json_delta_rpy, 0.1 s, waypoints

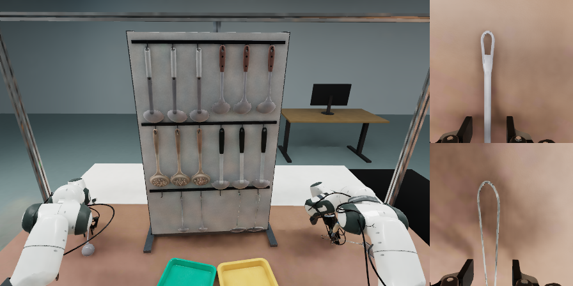R 665 -690 24, -26 -39 -88, 84 -54 -1, 42. L 689 757 19, -9 -4 -100, 45 -89 0, 37. Camera -394 -2 1057, 92 1 -38, 2 -100 0

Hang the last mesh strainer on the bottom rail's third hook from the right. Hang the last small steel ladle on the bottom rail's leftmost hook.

{"right": {"position": {"x": -0.2, "y": -0.1, "z": 0.8}, "rotation": {"roll": -0.1, "pitch": -0.2, "yaw": -0.4}, "grip": 0.03}, "left": {"position": {"x": -0.3, "y": -0.2, "z": 0.5}, "rotation": {"roll": -0.5, "pitch": -0.2, "yaw": -0.6}, "grip": 0.00}}
